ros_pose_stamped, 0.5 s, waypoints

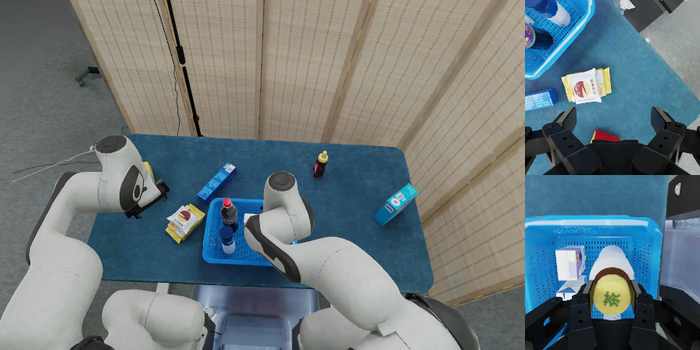R 307 -57 213, 0 0 -100, -100 -1 0, 39. L 320 346 314, 0 -1 -100, -71 70 0, 85. Camera -109 -13 1206, 54 1 -84, 5 -100 2
right_pose: {position: {x: 0.3068, y: -0.0571, z: 0.2133}, orientation: {x: 0.710, y: -0.704, z: 0.001, w: 0.001}}
right_gripper: {position: 0.0385}
left_pose: {position: {x: 0.3197, y: 0.3460, z: 0.3137}, orientation: {x: 0.388, y: -0.922, z: 0.002, w: 0.002}}
left_gripper: {position: 0.0849}

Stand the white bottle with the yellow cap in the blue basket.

right_pose: {position: {x: 0.3068, y: -0.0569, z: 0.2312}, orientation: {x: 0.710, y: -0.704, z: 0.000, w: 0.001}}
right_gripper: {position: 0.0626}
